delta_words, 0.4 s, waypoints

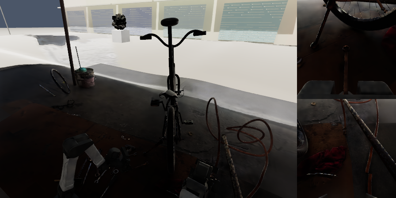R 240 716 457, 42 70 58, 82 -1 -58, 73. L -131 947 785, 77 50 39, 45 -1 -89, 7. Camera 1010, 0 45 90, 100 0 0

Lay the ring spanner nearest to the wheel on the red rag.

R right 0 L right 7 up 13 away 5 tipaway 1 tipright 2 close 7
